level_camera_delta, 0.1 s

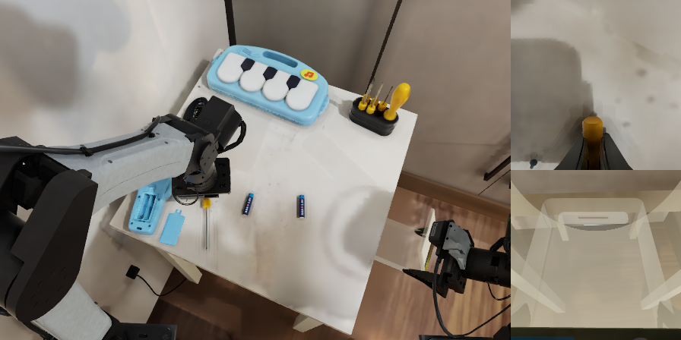R 304 752 173, -73 60 34, 42 0 91, 83. L -108 694 287, -3 99 14, 100 3 6, 10. Camera 709, -1 90 43, 100 2 0

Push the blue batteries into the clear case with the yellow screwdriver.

R500500500500500500493 L515461509504501495490
